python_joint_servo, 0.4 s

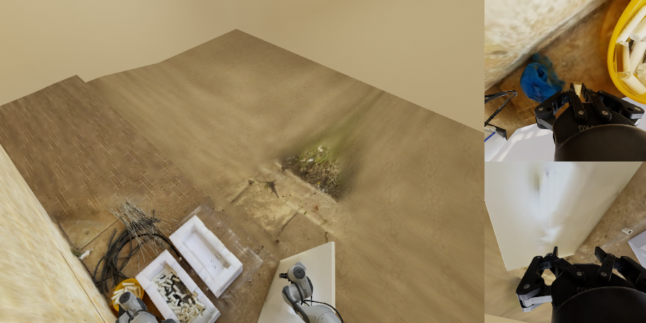R joints 42 -16 -41 -147 -19 143 21, 475 -281 217, 17 -1 -99, 8 100 0, 88. L joints 48 28 5 -114 7 135 124, 337 757 58, -16 -2 -99, 96 23 -16, 21. Camera 81 79 2026, 63 -5 -78, -7 -100 0
right.servo_j([0.730, -0.271, -0.716, -2.564, -0.334, 2.497, 0.370])
right.gripper.move(0.088)
left.servo_j([0.832, 0.482, 0.083, -1.997, 0.121, 2.356, 2.165])
left.gripper.move(0.021)

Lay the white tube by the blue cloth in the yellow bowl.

right.gripper.move(0.087)
left.servo_j([0.780, 0.473, 0.142, -1.886, 0.005, 2.228, 1.717])
left.gripper.move(0.000)
